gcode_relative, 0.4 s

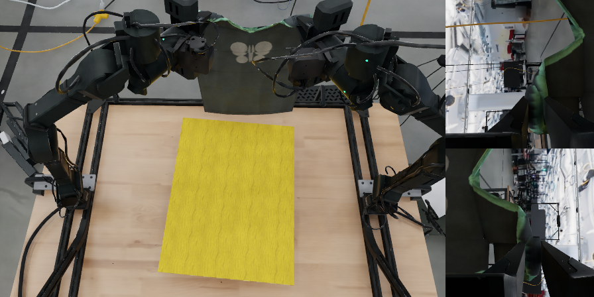R 216 -139 550, 88 46 -11, 11 2 99, 11. L 231 49 545, 80 -59 -11, -11 4 -99, 11. Camera -286 8 1040, 42 1 -91, 2 -100 0

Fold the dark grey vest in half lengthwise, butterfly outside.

T1 G91 G1 X-30.2 Y2.0 Z-9.2 A0.1 B1.4 C-0.1 S0.0
T2 G91 G1 X-30.7 Y2.0 Z-11.3 A0.6 B1.5 C0.2 S0.0
